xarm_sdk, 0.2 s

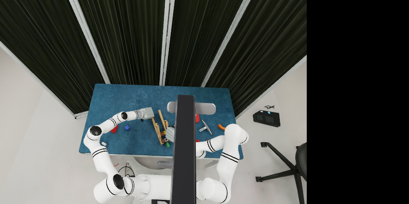R 336 -104 151, 20 -54 -82, 38 82 -44, 64, tips -9 61 134, -8 143 141, -15 90 84, -33 89 79, -52 94 76. L 467 119 96, -7 21 -97, 49 -84 -22, 39, tips -7 63 136, -5 124 143, 5 84 86, 23 85 82, 42 91 79. Camera -11 51 1268, 48 1 -88, 4 -100 1
right.set_servo_cartesian([335.8, -104.1, 151.5, -151.7, 21.5, 166.4])
right.set_gripper_position(532)
right.move_thumb(-8.8, 61.0, 134.3)
right.move_index(-8.4, 143.5, 141.0)
right.move_middle(-14.7, 89.7, 84.2)
right.move_ring(-32.5, 89.2, 79.3)
right.move_little(-51.7, 94.3, 76.4)
left.set_servo_cartesian([466.9, 119.5, 95.5, -167.4, -2.8, 29.5])
left.set_gripper_position(323)
left.move_thumb(-7.0, 62.8, 136.1)
left.move_index(-5.3, 123.5, 143.5)
left.move_middle(5.5, 83.6, 86.4)
left.move_ring(23.3, 84.8, 81.8)
left.move_little(41.9, 91.3, 79.1)

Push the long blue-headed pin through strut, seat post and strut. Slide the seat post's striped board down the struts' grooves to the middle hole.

right.set_servo_cartesian([344.7, -111.2, 158.0, -154.8, 21.9, 159.4])
right.set_gripper_position(590)
right.move_thumb(-8.9, 61.7, 134.3)
right.move_index(-8.4, 142.8, 141.0)
right.move_ring(-32.6, 89.1, 79.4)
left.set_servo_cartesian([464.5, 154.6, 96.3, -168.8, -3.3, 36.7])
left.set_gripper_position(392)
left.move_thumb(-7.0, 62.9, 136.0)
left.move_middle(5.5, 83.6, 86.6)
left.move_ring(23.4, 84.8, 81.9)
